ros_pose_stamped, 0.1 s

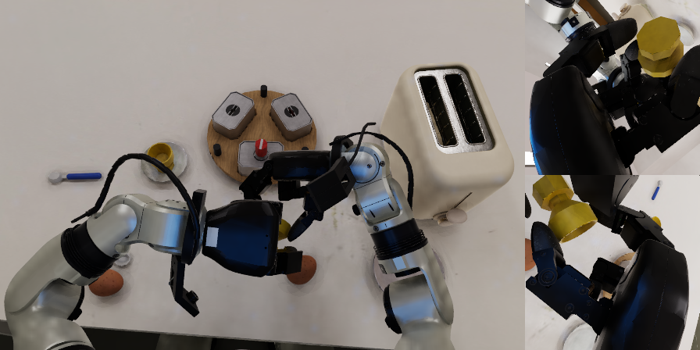R 245 -11 138, -74 28 -61, 34 94 2, 44, tips 3 58 132, 1 111 128, -40 44 61. L 217 -4 136, 33 -26 -91, 37 92 -13, 50, tips -5 -55 133, -6 -114 135, -41 -42 56. Camera 50 -8 677, 45 3 -89, 6 -100 0
right_pose: {position: {x: 0.2448, y: -0.0107, z: 0.1382}, orientation: {x: -0.148, y: -0.885, z: -0.086, w: 0.434}}
right_gripper: {position: 0.0441}
right_thumb: {thumb_x: 0.0030, thumb_y: 0.0576, thumb_z: 0.1325}
right_index: {index_x: 0.0010, index_y: 0.1112, index_z: 0.1283}
right_middle: {middle_x: -0.0402, middle_y: 0.0445, middle_z: 0.0609}
left_pose: {position: {x: 0.2173, y: -0.0037, z: 0.1360}, orientation: {x: 0.171, y: 0.962, z: -0.100, w: 0.189}}
left_gripper: {position: 0.0502}
left_thumb: {thumb_x: -0.0053, thumb_y: -0.0553, thumb_z: 0.1326}
left_index: {index_x: -0.0061, index_y: -0.1139, index_z: 0.1352}
left_middle: {middle_x: -0.0408, middle_y: -0.0418, middle_z: 0.0558}

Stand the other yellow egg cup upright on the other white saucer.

right_gripper: {position: 0.0003}
left_pose: {position: {x: 0.2150, y: -0.0013, z: 0.1447}, orientation: {x: 0.171, y: 0.962, z: -0.099, w: 0.189}}
left_gripper: {position: 0.0580}
left_index: {index_x: -0.0060, index_y: -0.1135, index_z: 0.1351}
